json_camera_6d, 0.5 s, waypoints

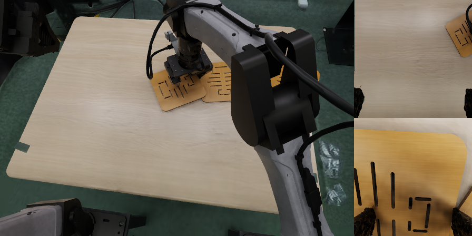R 32 -118 635, 1 37 93, 92 -37 14, 72. L -240 -121 336, 11 -3 99, 99 11 -11, 94. Camera 547, -5 -42 -91
{"right": {"position": [0.032, -0.118, 0.635], "rotation": [-0.392, -0.854, 0.341, 0.920, -0.367, 0.139], "gripper": 0.072}, "left": {"position": [-0.240, -0.121, 0.336], "rotation": [0.103, -0.994, -0.040, 0.988, 0.106, -0.109], "gripper": 0.094}}

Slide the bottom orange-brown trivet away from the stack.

{"right": {"position": [-0.022, -0.092, 0.635], "rotation": [-0.525, -0.792, 0.312, 0.851, -0.476, 0.224], "gripper": 0.072}, "left": {"position": [-0.240, -0.121, 0.336], "rotation": [0.103, -0.994, -0.040, 0.988, 0.107, -0.109], "gripper": 0.094}}
